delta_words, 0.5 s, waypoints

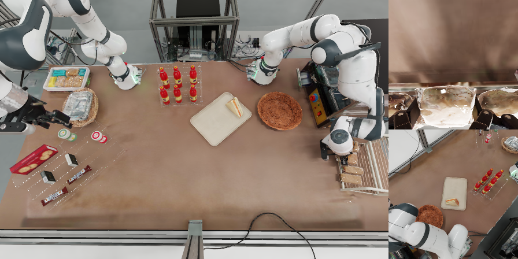R 873 1023 219, 62 78 -11, 18 0 98, 72. Camera 1067, -3 93 37, 100 3 0

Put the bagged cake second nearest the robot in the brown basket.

R right 1 up 14 tipaway 0 close 7
